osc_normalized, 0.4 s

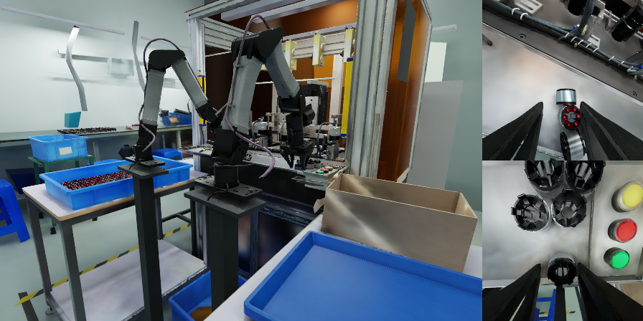R 372 -222 157, 24 0 -97, 4 -100 1, 48. L 384 102 184, 76 11 -64, 38 -88 29, 48. Camera -444 -705 376, 71 67 -21, 69 -73 0

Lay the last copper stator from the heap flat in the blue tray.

[0.000, 0.000, 0.000, 0.000, 0.000, 0.000, -0.08, 0.051, -0.012, -0.092, -0.005, -0.011, 0.004, -0.09]
